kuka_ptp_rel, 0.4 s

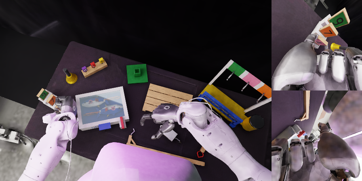R joints 74 -40 4 92 -100 26 30, 327 7 139, -55 29 -78, -59 -80 12, 62, tips -60 -58 199, -56 -132 199, -27 -77 97, -7 -80 91, 11 -88 81. L joints -18 -34 97 116 132 29 25, 330 462 75, 15 85 -50, 98 -18 -1, 41, tips -52 70 195, -51 122 196, -27 77 97, -6 80 92, 12 87 83. Camera 179 28 1032, 32 10 -94, 28 -96 0

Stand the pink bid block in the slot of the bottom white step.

R: GRIP(64.4)
L: PTP_REL {A1 0.03, A2 0.03, A3 0.04, A4 0.02, A5 0.00, A6 0.08, A7 0.10}
L: GRIP(64.2)
L: SET_thumb({thumb_x -4.5, thumb_y -10.1, thumb_z 1.3})
L: SET_index({index_x -3.8, index_y 9.0, index_z 1.1})
